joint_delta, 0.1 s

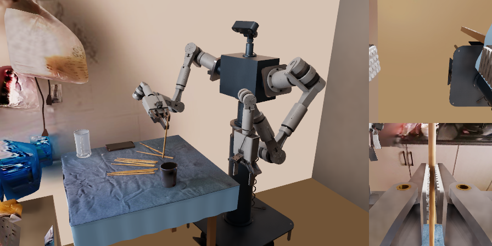R joints -53 110 108 -88 56 87 -60, 522 83 318, 17 92 -35, 98 -18 2, 5. L joints 43 93 -98 -108 -23 149 -29, 377 425 166, 0 -1 -100, 0 -100 1, 81. Camera 1167 1184 794, -53 -78 -34, -83 56 0

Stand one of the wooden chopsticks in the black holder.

R437512489577518441386495
